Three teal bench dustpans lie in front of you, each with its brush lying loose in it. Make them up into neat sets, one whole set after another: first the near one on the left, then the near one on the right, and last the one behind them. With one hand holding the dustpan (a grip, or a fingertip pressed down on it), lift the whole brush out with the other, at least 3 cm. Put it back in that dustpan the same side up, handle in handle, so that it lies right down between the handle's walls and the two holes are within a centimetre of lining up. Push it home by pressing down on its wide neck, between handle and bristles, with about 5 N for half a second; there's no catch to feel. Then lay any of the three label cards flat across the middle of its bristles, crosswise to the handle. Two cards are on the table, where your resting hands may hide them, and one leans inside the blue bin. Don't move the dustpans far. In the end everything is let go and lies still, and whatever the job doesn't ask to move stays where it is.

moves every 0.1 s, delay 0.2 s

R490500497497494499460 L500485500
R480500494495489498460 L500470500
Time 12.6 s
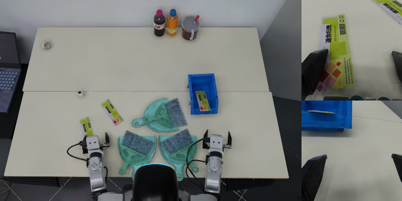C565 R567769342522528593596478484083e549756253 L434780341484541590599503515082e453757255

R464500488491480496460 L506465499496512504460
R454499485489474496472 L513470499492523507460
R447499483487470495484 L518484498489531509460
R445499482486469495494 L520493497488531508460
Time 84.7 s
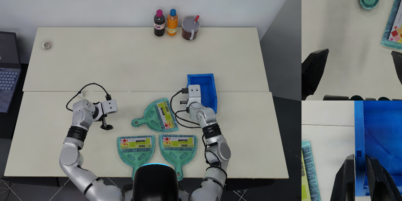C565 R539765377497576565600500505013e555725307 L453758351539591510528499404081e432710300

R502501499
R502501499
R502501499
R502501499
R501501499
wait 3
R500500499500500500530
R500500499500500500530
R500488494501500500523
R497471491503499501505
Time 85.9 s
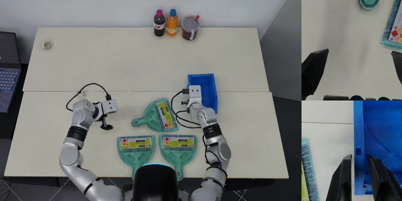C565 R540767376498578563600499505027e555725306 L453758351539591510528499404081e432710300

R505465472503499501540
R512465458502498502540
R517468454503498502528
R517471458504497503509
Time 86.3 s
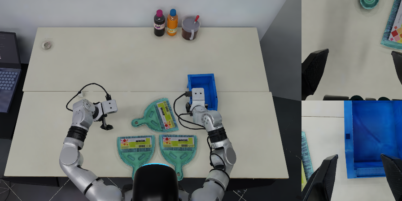C565 R544762369500578562600497502063e561727303 L453758351539591510528499404081e432710300

R513479467504497503500
R510483476504498503500
R501488489503498503500
R499492497
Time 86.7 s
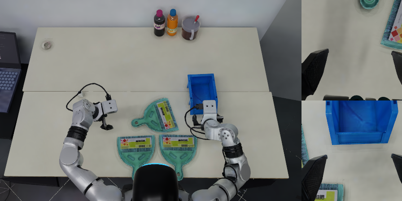C565 R552756354499578563600498504082e571730292 L453758351539591510528499404081e432710300

R498494501
R499495501
R499496501
R499496501
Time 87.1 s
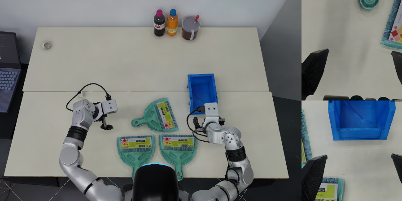C565 R552754352497577564600499505082e573730290 L453758351539591510528499404081e432710300

R499497501
R499498501
hold
hold
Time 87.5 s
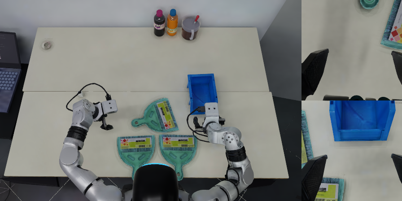C565 R552754352497576565600500505082e573729290 L453758351539591510528499404081e432710300

hold
hold
hold
hold
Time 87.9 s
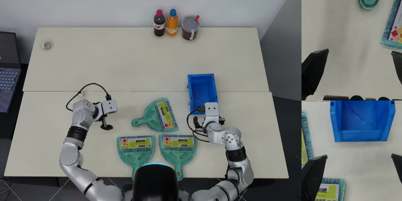C565 R552753352496576565600500505082e573729290 L453758351539591510528499404081e432710300

hold
hold
hold
hold
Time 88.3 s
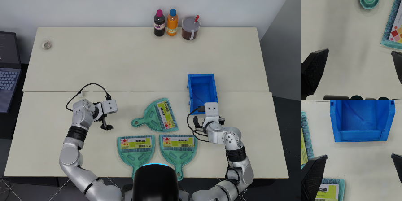C565 R552753352497576565600500505082e573729290 L453758351539591510528499404081e432710300

hold
hold
hold
hold
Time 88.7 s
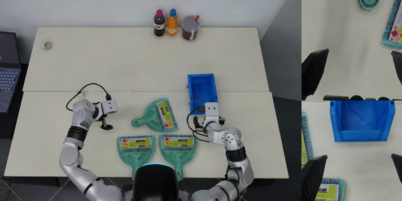C565 R552753352497576565600500505082e573729290 L453758351539591510528499404081e432710300

done
